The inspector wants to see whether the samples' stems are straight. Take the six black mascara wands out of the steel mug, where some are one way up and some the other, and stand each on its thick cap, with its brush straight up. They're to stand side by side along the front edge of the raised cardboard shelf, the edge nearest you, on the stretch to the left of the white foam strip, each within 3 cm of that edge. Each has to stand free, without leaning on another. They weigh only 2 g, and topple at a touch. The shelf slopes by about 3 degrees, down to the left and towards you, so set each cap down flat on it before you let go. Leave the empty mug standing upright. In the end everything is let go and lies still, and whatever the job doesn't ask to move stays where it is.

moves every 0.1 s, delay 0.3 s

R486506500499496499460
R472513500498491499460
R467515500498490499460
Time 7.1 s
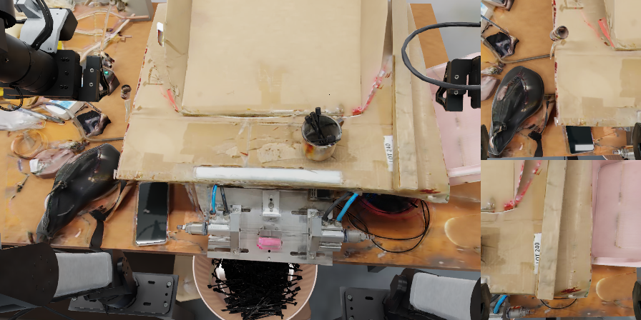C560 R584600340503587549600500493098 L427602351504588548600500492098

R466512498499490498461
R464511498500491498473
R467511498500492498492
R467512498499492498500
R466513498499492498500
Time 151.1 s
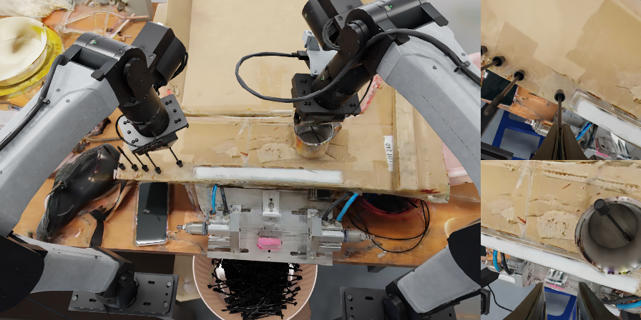C560 R523620344473595518596524515024 L459631340501598518590492543003

R518503498510488488500 L491508496498499503497
R516503498508490489500 L491508496497499503497
R514502499507492490500 L492508496497499503497
R513502499506493491500 L492508496498500503497
R513502499506493492500 L492508496498500503497
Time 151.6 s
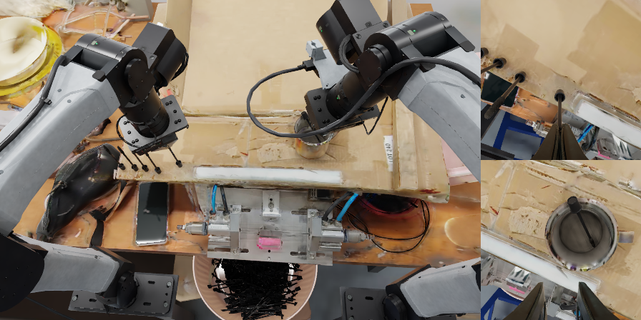C560 R530620343481594529594508534024 L459631340500598518590492543003

R512502499505494493500 L492508496497499503497
R510502499504496494500 L492508495497499503497
R507502501502498495500 L492508496497499503497
R506503501501499496500 L492508496497499503497
R505503501501500497500 L492508496497499503497
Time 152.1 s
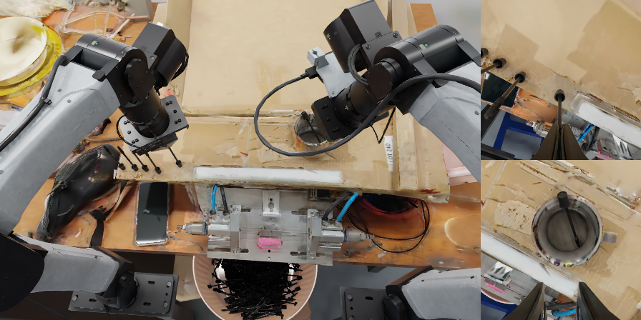C560 R533620342485593534590499543024 L459631340500598518590492543003

R504503501 L492508496497499503497
R504502501 L492508495497499503497
R504502501 L493507496498500503497
R504502501 L494505497
R504502501 L495504498
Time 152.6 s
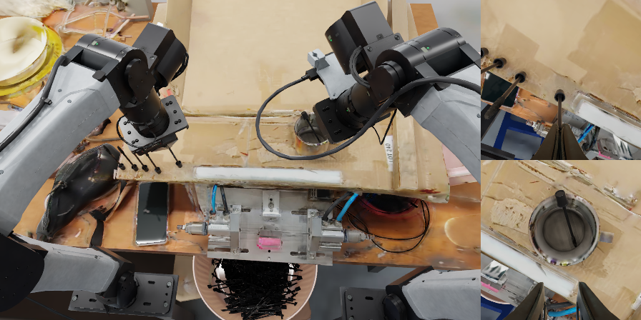C560 R534621341486593535590497544024 L459632340500598517590493543003

R504502501 L495503498
R504502501 L496502498
R504501501 L496502498
R503501501 L496502498
R502500500 L496502498
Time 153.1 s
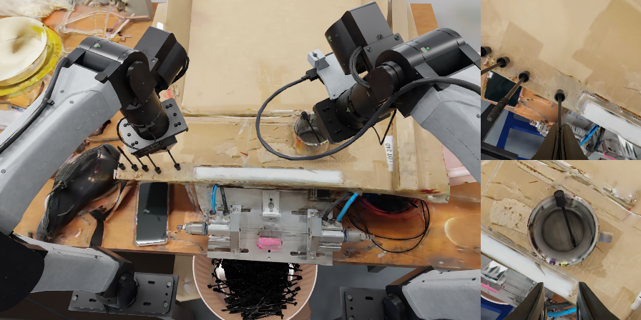C560 R534621342486593535590497544024 L458633340499599516590494543003

L496502498
L496502499
L497501499
L498500499
hold
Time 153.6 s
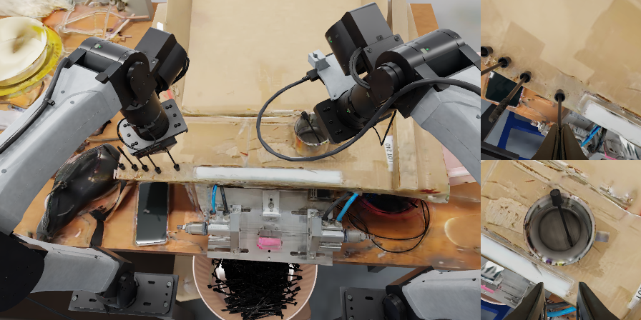C560 R535621342488593536590495544024 L458633340498599516590495543003

hold
L495500500
L492500501501500501497
L492499501
L496500501
L498502501
L499503501
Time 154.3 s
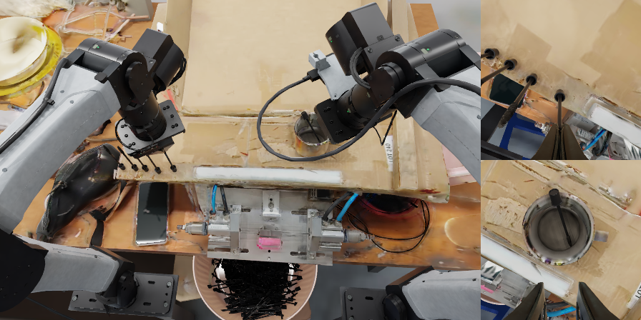C560 R535621342488592536590495544024 L456634340496599515590497543003

L500503501
hold
L500499501
hold
L500498501
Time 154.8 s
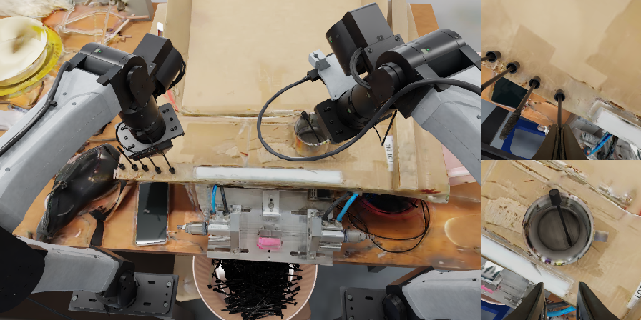C560 R535621342488593536590495544024 L455636340496599515590498543003

L500498501
L500498501
hold
hold
hold
hold
